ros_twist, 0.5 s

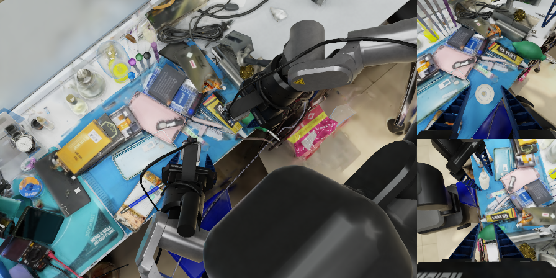R 280 -224 121, 8 39 -92, 98 -20 0, 32. L 306 -75 49, 46 -54 -70, -75 -66 1, 66. Camera 155 13 1157, 14 -13 -98, -68 -73 0

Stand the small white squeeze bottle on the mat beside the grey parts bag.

right_twist: {linear: {x: 0.000, y: 0.000, z: 0.000}, angular: {x: 0.00, y: 0.00, z: 0.00}}
right_gripper: {position: 0.032}
left_twist: {linear: {x: -0.058, y: 0.066, z: 0.086}, angular: {x: 0.00, y: 0.00, z: 0.00}}
left_gripper: {position: 0.067}
